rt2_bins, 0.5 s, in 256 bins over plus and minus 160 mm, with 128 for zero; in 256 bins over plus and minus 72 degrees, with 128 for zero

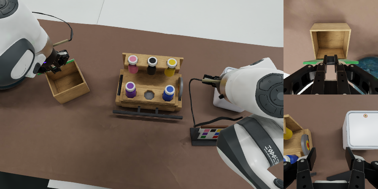R 513 -205 237, 55 -8 -83, -14 -99 0, 59. L 507 376 206, 20 15 -97, -58 81 1, 19. Camera 181 24 777, 42 4 -91, 13 -99 1

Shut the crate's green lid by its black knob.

0 128 128 128 128 128 128 82 108 114 78 128 128 128 255
